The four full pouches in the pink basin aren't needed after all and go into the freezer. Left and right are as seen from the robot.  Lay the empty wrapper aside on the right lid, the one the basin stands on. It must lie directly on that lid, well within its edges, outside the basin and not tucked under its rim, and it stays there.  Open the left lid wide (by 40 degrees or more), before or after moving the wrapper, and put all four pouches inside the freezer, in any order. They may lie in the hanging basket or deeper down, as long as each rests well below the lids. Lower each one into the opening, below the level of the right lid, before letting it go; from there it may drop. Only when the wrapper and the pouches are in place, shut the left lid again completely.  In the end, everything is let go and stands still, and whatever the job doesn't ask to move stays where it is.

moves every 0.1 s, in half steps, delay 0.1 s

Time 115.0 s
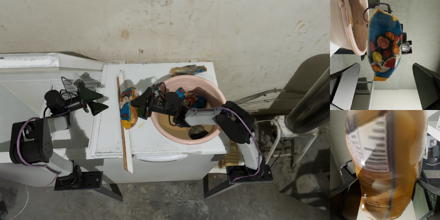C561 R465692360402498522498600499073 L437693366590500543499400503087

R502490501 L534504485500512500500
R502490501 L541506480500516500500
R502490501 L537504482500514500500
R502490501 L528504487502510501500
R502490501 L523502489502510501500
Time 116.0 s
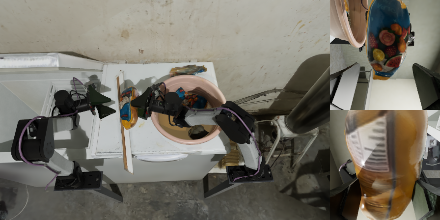C561 R465692360402498522498600500073 L447695361595501532499400507087

R501490498 L514494494508506502500
R502490501 L508494497508502502500
R502490501 L502494501508500502500
R502490501 L502494501508500502500
R501490498 L502494501508502502500
R501490498 L503492499508502502500
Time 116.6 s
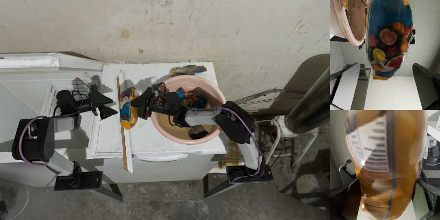C561 R465692360402498522498600500073 L448695360595501530499400507087

R501490498 L502492501506500501500
R502490501 L502492501506500501500
R500490500 L502492501
R501490498 L502492501
R501490498 L500492500
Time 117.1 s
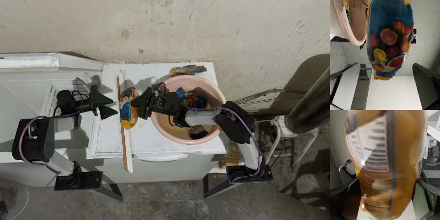C561 R465692360402498522498600500073 L449695360596501529499400506087

R502490501 L499492502
R501490498 L499492502
R501490498 L499492502
R501490498 L499494502
R501490498 L499494502
R502490501 L499496502
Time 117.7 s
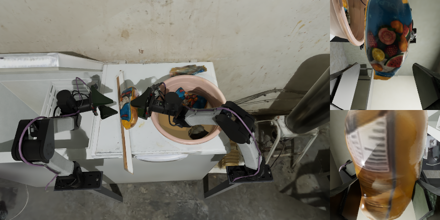C561 R465692360402498522498600500073 L449694360596501529500400504087

R502490501
R502490501
R501490498
R501490498
R500490500 L511500501
R502490501 L525500499500502500500
R501490498 L536500499
R501490498 L539500501
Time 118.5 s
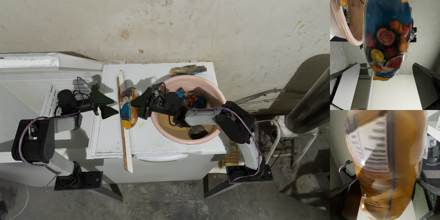C561 R465692360402498522498600500073 L451694360596501527500400504087

R500490500 L535502506
R500490500 L531502506
R502490501 L523502507
R500490500 L519502507
R500490500 L519502507
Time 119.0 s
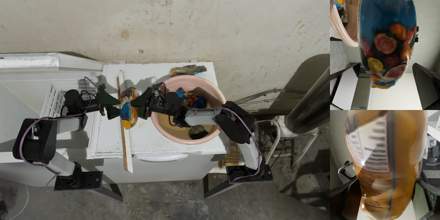C561 R465692360402498522498600500073 L457694359597501526500400503087

R501490498 L520502505
R500490500 L520502505
R500490500 L518502504
R500490500 L513502506
R502490501 L506502505498496499460
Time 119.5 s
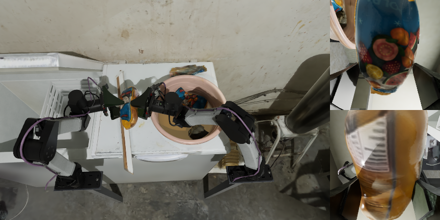C561 R465692360402498522498600500073 L461694359596501527500400503087

R501490498 L502502505498496499460
R501490498 L502502505498496499460
R501492498 L502502505498498499460
R501490498 L502502505498498499460
R501492498 L502502505498498499460
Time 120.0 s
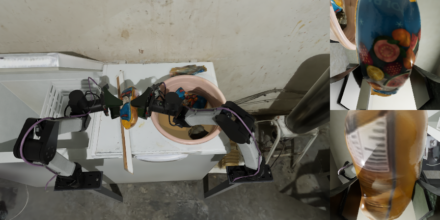C561 R465692360403498522498600500073 L461694359596501527500400503073

R501492498 L502502505
R500492500 L502502505
R501492498 L500502504
R501492498 L501502503
R501492498
R501492498
R501494498
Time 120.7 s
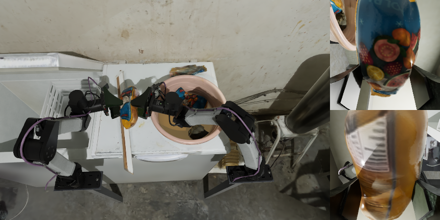C561 R465691360403497523497600500073 L461694359596501528500400503073

R499494497
R500494496
R500494496
R500494496
R499494497
R500494496
R500494496501498503515
R499494497501498503515
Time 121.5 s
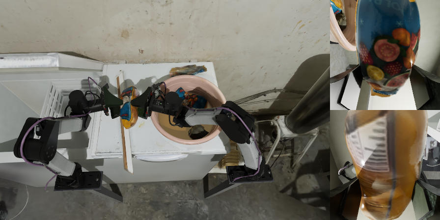C561 R465691360403497523497600500073 L461694359596500528500400503073

R499494497501498503513
R499500497
hold
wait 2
R529504494499498497500 L471502500503500504490
R559508488501498494500 L442506501502500505490
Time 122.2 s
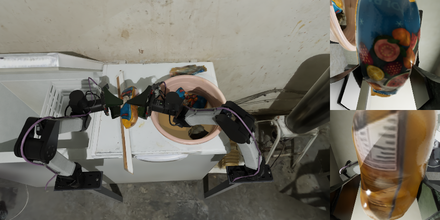C561 R465691360403496523496600501088 L462694360596501528500400505073

R576508485502498492500 L427506500504500506490
R578500491505494485500 L411508501507500512490
R575504505509492478500 L413508491513504519490
R561554512504492464500 L432494480515512519490
R549616513499490442500 L434482475521518521490
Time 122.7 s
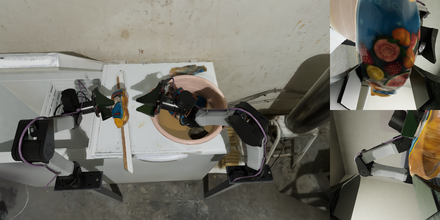C561 R477677357403484519486598512087 L447704364592514537509402515073

R527646509489492439500 L457468468522522510490
R517652506482494440500 L478462463516522499490
R525648508483494434500 L470472461512520499490
R531644510486494433500 L465468467510518498490
R543638516488492428500 L444470482512516503490
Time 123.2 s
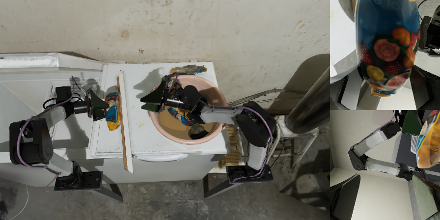C561 R481678358401491514494598520087 L438710363588531535529405511073

R549632517494490426500 L434478484511512505490
R547624514493490428500 L446478478507510499490
R552624507494488426500 L448480475504508497490
R557628501493486423500 L450478478502506496490
R559628497489486426500 L457470488503502493490
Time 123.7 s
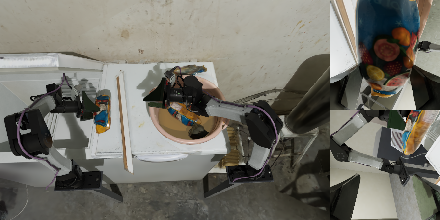C561 R485682362401510512513594531087 L422718363580550533551414506073

R566628496487486425500 L453472495504500495490
R575628492488486423500 L452474499504498497490
R575622487486486427500 L460472501501496494490
R580624485486486427500 L457478502502494496490
R586628482485486424500 L454482502501494498490
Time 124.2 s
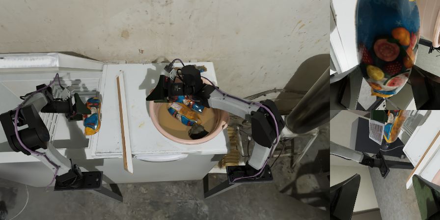C561 R489685367405529510531585543087 L408724363569564533566425505073

R579624478482488431500 L475472501501496489490
R576626476478490434500 L483470503502496487490
R568628475473494440500 L504460500501496479490
R576630481476496435500 L489468504502496486490
R571628481473498440500 L496464505502494483490
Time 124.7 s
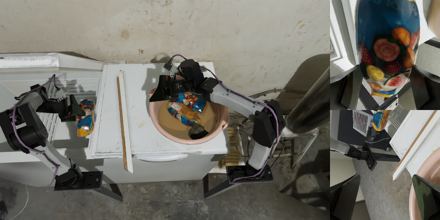C561 R493685367409541508539575553087 L398729363560572533575434506073

R580632485477496433500 L474476508503494490490
R575636483473496436500 L488470506504494487490
R569634480469498441500 L501466507504496482490
R568632475466500446500 L515460505506496478490
R564628473464500450500 L521456508508496475490
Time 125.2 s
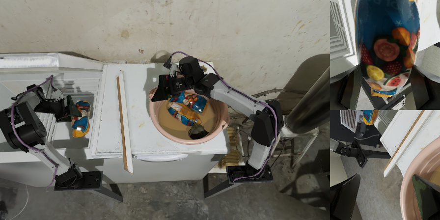C561 R496686369413549510545568558087 L392732363554578533580441508073

R568626475468500447500 L508462511508496479490
R578628480473496436500 L483476516507494490490
R589624481479494428500 L460492518506494501490
R589608476482492431500 L457500515505494504490
R599606470483490430500 L447510519506494510490
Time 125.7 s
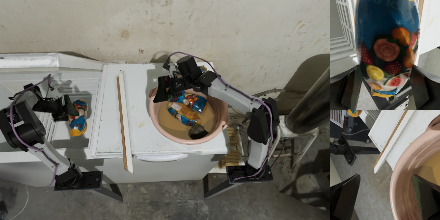C561 R498692372420559511552560560087 L387733365550580534583445510073

R606614469483490425500 L440512522508496515490
R598612463477492433500 L457502524510496507490
R597610460473494436500 L464498525510498507490
R604612459474492434500 L458502527511498510490
R611614467480492431500 L443510530510498516490
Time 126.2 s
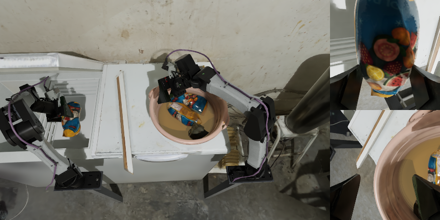C561 R503696374430570515559545567087 L376738366537587533589457512073

R605606462478492436500 L454506527510498511490
R602602458474494439500 L454502527511496510490
R608608461477492438500 L446504529513498515490
R600600457474494443500 L460498527513498511490
R611610458477494438500 L445506531512498517490
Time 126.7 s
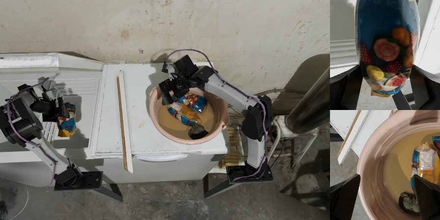C561 R508702377440578518562531572087 L367743368526591533594468514072

R605604453470496441500 L459498529513500511490
R599600446466496446500 L470492526513500506490
R593598440462498450500 L482484523513500502490
R597600440465498448500 L474488525513500504490
R594598439464498450500 L477486524512500503490
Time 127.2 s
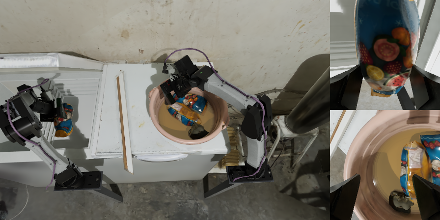C561 R511704380445581522563522574087 L362746369519592533596475515072

R591596435462498450500 L480486524513500502490
R606614440465496443500 L457496528513500511490
R606614440464496445500 L462494528513500511490
R603610439463498447500 L466492528512500508490
R592596438463498453500 L477484524513500504490
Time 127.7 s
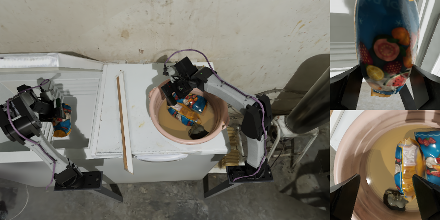C561 R514708381450583524564517575087 L359749369515593532597479516072

R603606443467496449500 L459492529513500511490
R602606440467496449500 L461492530513500511490
R597600440466498450500 L465490527514500509490
R597598447471498450500 L455492529514500513490
R602606449471496449500 L449496531513500515490
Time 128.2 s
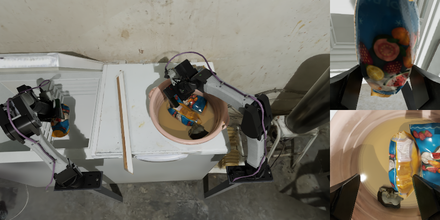C561 R518712381455586524564512576087 L355750370511594532597483516072

R599604448470496452500 L454494531513500515490
R600602448470496452500 L451494532513500515490
R599598450472496453500 L451490532515500516490
R598600449472496453500 L451490532515500516490
R597598447469496454500 L451490532515500516490
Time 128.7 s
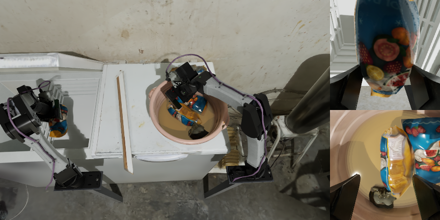C561 R522718383461588526564506577087 L351753371505595532598490517072

R593592445469498454500 L454488531513500515490
R592590442468498456500 L457486530514502513490
R593590440468498456500 L457486530514502513490
R594590439468498456500 L456484532514502513490
R593588440467498458500 L456484532514500513490
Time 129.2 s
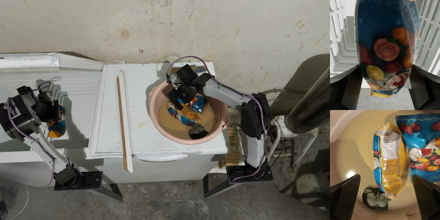C561 R525722384464589528563501577087 L348756371501595531598494517072

R589582439466498459500 L460482532514500511490
R586576437466498459500 L463478531514500511490
R582574435464500460500 L466476528515502510490
R581574433464500460500 L468476529514502509490
R580574430464500460500 L470476530514502509490
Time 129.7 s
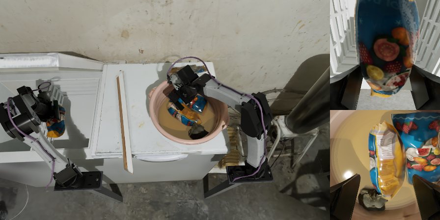C561 R526723385466589529563499578087 L346756372498595531598496517072

R579572432464500460500 L471476528514500509490
R578564431465500463500 L474478525514500507490
R571548435466500468500 L482484520511500505490
R563528439471500473500 L491488514507502503490
R550514446476500477500 L497490510
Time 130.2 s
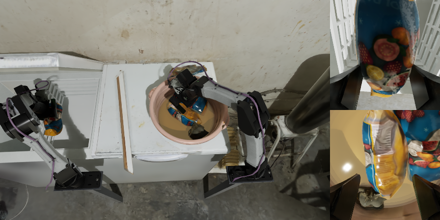C561 R530731383473593524563498578087 L343755374495593535598499517072

R540510450478498481500 L502492510
R535508455481500484500 L504492506
R529506463484500488500 L504492506
R522504468487500489500 L502494505
R517504475488500492500 L502494505
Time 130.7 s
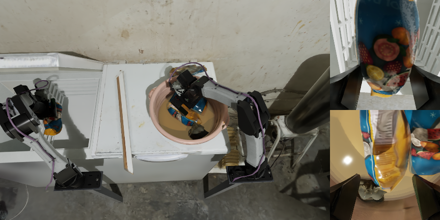C561 R534732380478596519563499578087 L342754375495593536599499517072

R511502481492500494500 L501494503
R507500490 L501494503
R501498494 L499494502
R498498499 L499494502
R496498503 L499494502
